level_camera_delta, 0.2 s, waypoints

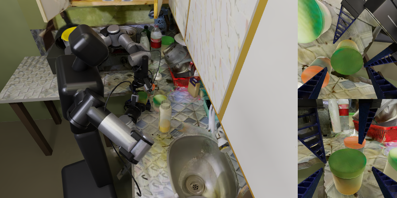R -59 923 959, 24 12 96, 97 0 -24, 103. L -55 881 979, 1 100 1, -88 1 -48, 88. Camera 986, 0 69 72, 100 1 0

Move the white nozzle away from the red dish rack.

R497494487500500500501 L501485500500500500502
